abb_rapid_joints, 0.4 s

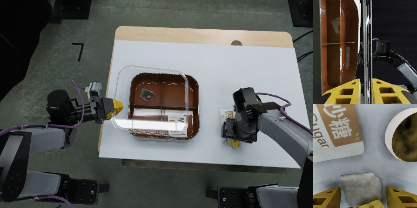R joints 11 90 44 -47 0 20, 219 -270 13, -4 -2 -100, -16 -99 2, 45. L joints -2 91 18 55 68 -74, 275 144 124, 31 -94 -12, 6 -10 99, 8. Camera 40 9 800, 35 2 -94, 5 -100 0
T_ROB_R: MoveAbsJ [10.7,89.6,44.2,-46.7,0.4,19.7], vmax, fine, tool0;
T_ROB_R: g_MoveTo 44.8;
T_ROB_L: MoveAbsJ [-2.1,91.4,17.9,55.2,68.2,-74.3], vmax, fine, tool0;
T_ROB_L: g_MoveTo 8.0;

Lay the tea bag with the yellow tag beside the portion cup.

T_ROB_R: MoveAbsJ [10.3,89.8,44.3,-46.7,0.6,19.7], vmax, fine, tool0;
T_ROB_R: g_MoveTo 56.1;
T_ROB_L: MoveAbsJ [-2.1,93.1,17.9,56.1,68.2,-74.3], vmax, fine, tool0;
T_ROB_L: g_MoveTo 0.0;
